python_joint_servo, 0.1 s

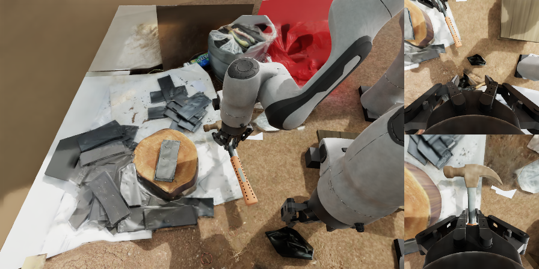R joints 37 35 -8 -105 8 140 44, 566 11 73, 0 2 -100, -91 -42 -1, 20. L joints 6 -25 -6 -147 -3 122 44, 400 298 287, 0 0 -100, -100 -6 0, 68. Camera 589 463 806, 9 -54 -83, -99 -16 0
right.servo_j([0.645, 0.606, -0.143, -1.834, 0.145, 2.438, 0.765])
right.gripper.move(0.020)
left.servo_j([0.102, -0.432, -0.108, -2.557, -0.058, 2.124, 0.760])
left.gripper.move(0.068)

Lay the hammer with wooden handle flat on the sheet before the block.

right.servo_j([0.682, 0.695, -0.162, -1.688, 0.144, 2.367, 0.904])
right.gripper.move(0.004)
